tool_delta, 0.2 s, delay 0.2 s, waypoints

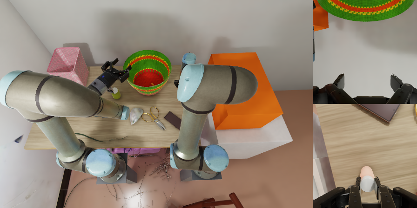R 173 974 644, 0 100 0, -98 0 20, 28. L -183 664 618, 57 0 82, -82 0 57, 87. Camera 1082, -1 88 48, 100 1 0

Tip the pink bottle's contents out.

R500500500500500500517 L500500500500501500501
